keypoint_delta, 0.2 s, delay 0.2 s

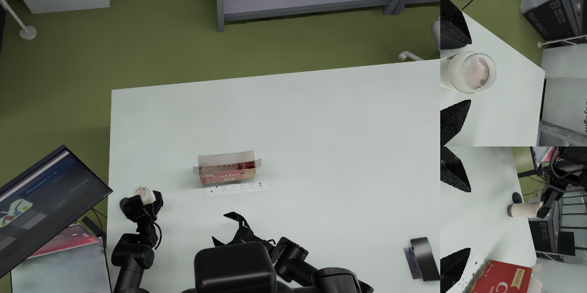R -46 1371 234, -81 38 45, 49 0 87, 95. L -350 1333 356, -29 58 76, 93 0 36, 95. Camera 1468, -2 92 39, 100 2 0

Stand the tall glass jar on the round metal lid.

R500500500502500504498500496 L504497490500500500500500500
